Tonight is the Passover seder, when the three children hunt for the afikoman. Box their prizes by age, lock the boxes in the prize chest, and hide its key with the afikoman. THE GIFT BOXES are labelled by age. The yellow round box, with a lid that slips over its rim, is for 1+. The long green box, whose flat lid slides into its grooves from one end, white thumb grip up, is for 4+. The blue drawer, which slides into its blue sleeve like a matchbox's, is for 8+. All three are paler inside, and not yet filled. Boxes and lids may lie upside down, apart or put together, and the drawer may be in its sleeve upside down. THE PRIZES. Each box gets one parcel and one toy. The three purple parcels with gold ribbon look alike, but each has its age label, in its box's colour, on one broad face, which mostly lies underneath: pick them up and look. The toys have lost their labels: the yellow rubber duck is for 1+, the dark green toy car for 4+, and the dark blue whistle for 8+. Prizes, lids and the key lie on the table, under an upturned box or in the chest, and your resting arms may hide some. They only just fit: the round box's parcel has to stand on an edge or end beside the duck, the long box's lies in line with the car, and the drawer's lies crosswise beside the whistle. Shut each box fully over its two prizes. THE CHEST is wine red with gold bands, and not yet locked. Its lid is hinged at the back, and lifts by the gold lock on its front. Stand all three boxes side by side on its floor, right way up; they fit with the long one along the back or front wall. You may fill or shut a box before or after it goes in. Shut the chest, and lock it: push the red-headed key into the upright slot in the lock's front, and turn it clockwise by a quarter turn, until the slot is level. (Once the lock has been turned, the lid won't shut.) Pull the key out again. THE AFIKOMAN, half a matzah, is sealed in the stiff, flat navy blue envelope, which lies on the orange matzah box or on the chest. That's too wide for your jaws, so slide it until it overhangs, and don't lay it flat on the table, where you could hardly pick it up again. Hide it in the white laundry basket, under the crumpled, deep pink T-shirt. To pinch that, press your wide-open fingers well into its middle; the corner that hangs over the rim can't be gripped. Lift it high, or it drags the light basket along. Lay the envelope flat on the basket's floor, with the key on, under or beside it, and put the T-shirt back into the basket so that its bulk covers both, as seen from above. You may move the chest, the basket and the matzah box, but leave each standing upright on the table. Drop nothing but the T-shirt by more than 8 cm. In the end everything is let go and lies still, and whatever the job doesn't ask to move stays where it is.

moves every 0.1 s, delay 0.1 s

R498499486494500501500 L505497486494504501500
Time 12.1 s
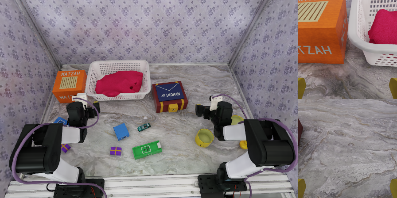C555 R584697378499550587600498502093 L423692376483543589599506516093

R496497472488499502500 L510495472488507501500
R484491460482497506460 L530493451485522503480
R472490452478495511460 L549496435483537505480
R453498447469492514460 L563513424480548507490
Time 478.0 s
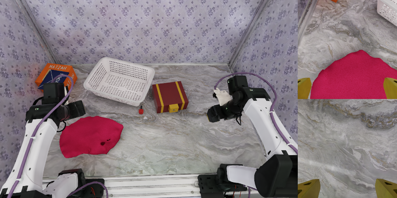C555 R582674347493597523597501524060 L419665348481583552593499536080

L496495503503499502500
L496497502
L497498502
L498500502
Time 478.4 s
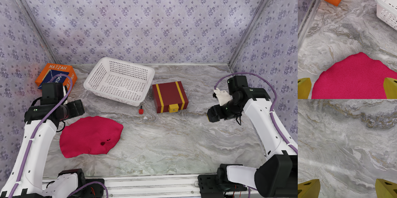C555 R582674347493597523597501524060 L419664348480582554593499537080

hold
hold
hold
L501502499
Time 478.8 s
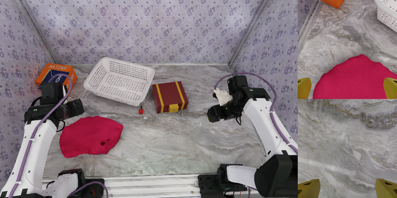C555 R582674347493597523597501524060 L418663349479581555593499537080

L501503499
L501503499
L501502499
L501502499
L501502499
R491499509502507498484 L495499513510492492464
R482499518504515495484 L489496528521483483464
R461498531506520492491 L479497538530475474481
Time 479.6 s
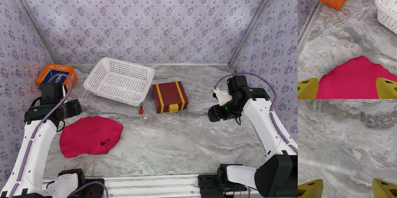C555 R582674347494597523597501523053 L418663349478580556593499538063

R448494544511523490500 L475497544536471467500
R439490554516524490500 L474496544538472465500
R437488557520525491500 L475495545539474465500
R437488557523525493500 L477496544538478466500
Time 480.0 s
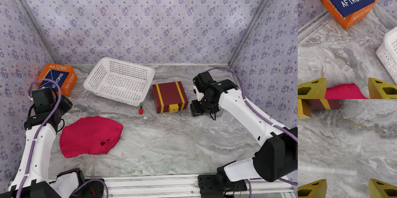C555 R564676354506597523599491514045 L407666357474568569574468559045

R435489556525524495500 L477497543537481467500
R434489555528522498500 L478495540536484469500
R432489555529521500500 L478492538536486470500
R431493555531519503500 L479491536535488472500
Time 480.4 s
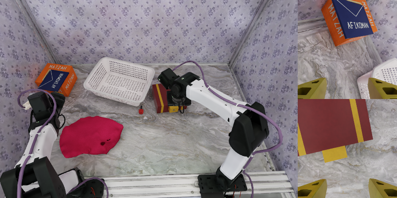C555 R538675370519590539598482493045 L396670367470550581541430558045

R429497555532518506500 L480491534535490473500
R433506550531516507500 L480492532534492474500
R435511547530514509500 L481493530533494475500
R449513537524510507500 L483496527530496478500
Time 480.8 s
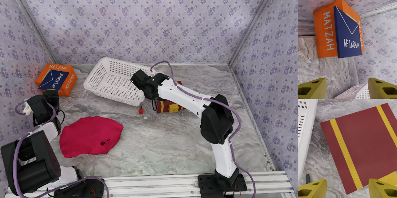C555 R514679384522579557597490477045 L387674375467534588514409540045

R461511528518507506500 L486500524527498481500
R478501519513505504500 L491502519520500487500
R488494514510504503500 L495503514515502493500
R493491510508503502500 L499500512513503497500
